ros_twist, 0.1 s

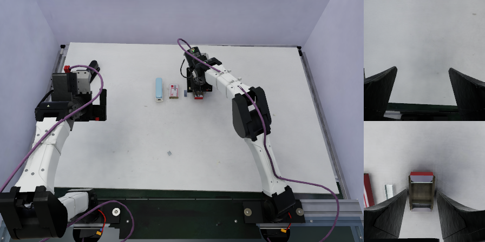R 507 -71 17, 48 1 -88, 2 -100 0, 54. L 294 315 175, 64 1 -77, 1 -100 0, 94. Camera -175 12 948, 49 -1 -87, 0 -100 1

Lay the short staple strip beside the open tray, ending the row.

right_twist: {linear: {x: -0.003, y: -0.006, z: 0.025}, angular: {x: 0.04, y: -0.01, z: -0.02}}
right_gripper: {position: 0.055}
left_twist: {linear: {x: 0.000, y: 0.000, z: 0.000}, angular: {x: 0.00, y: 0.00, z: 0.00}}
left_gripper: {position: 0.094}
